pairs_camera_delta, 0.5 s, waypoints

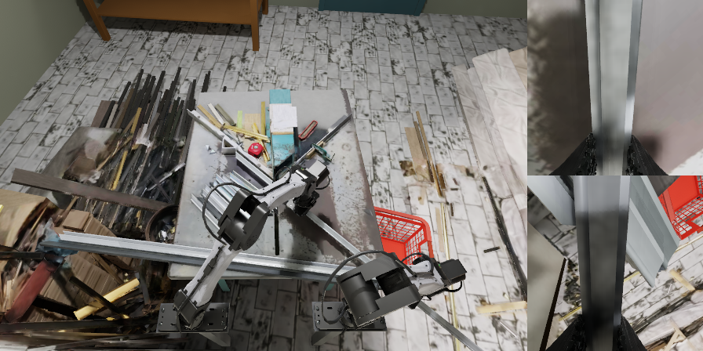R 436 358 932, 15 47 87, 69 -68 25, 20. L 146 123 1104, 14 47 87, 69 -68 25, 20. Camera 1046, -2 -55 -83

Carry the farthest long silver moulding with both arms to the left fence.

R: position x=+1 y=-3 z=+20 rotation rx=+0.6 ry=+0.6 rz=+0.1 grip=-20 | L: position x=+3 y=+0 z=+23 rotation rx=+0.7 ry=+1.0 rz=-0.3 grip=-20
